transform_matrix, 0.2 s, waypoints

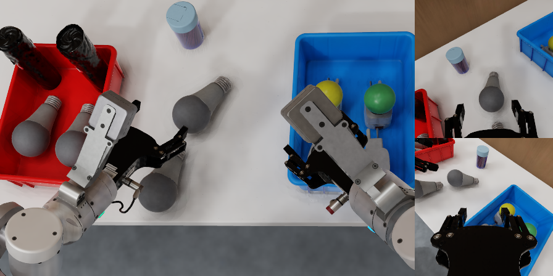R 559 -185 164, 67 46 -59, 65 -74 16, 55. L 604 28 127, 79 -34 -51, -48 -87 -16, 72. Camera 290 -214 870, 35 21 -91, 4 -98 -21
right matrix: 0.362 0.650 0.669 0.559 0.488 -0.743 0.458 -0.185 0.795 0.160 -0.586 0.164; gripper: 0.055
left matrix: 0.390 -0.476 0.788 0.604 -0.367 -0.866 -0.341 0.028 0.845 -0.156 -0.512 0.127; gripper: 0.072

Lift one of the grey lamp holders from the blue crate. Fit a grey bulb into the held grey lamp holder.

right matrix: 0.432 0.770 0.469 0.571 0.664 -0.624 0.412 -0.191 0.610 0.134 -0.781 0.147; gripper: 0.054
left matrix: 0.475 -0.473 0.742 0.614 -0.386 -0.870 -0.308 0.018 0.791 -0.140 -0.596 0.108
